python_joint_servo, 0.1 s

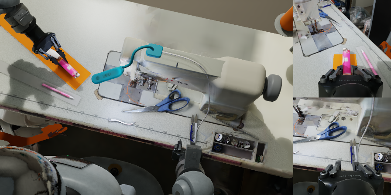R joints -121 42 32 140 57 -39 34, 248 -254 65, 53 7 -85, 12 -99 -1, 30. L joints 157 49 -64 -62 -59 -41 62, 420 215 57, -34 -62 -71, -88 47 1, 23. Camera 69 -165 1267, 24 6 -97, 23 -97 0
right.servo_j([-2.118, 0.726, 0.559, 2.447, 0.994, -0.681, 0.590])
right.gripper.move(0.030)
left.servo_j([2.736, 0.855, -1.115, -1.089, -1.033, -0.720, 1.085])
left.gripper.move(0.023)

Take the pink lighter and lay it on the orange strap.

right.servo_j([-2.055, 0.693, 0.490, 2.394, 1.011, -0.641, 0.610])
left.servo_j([2.821, 0.892, -1.139, -0.983, -1.042, -0.758, 1.085])
left.gripper.move(0.000)
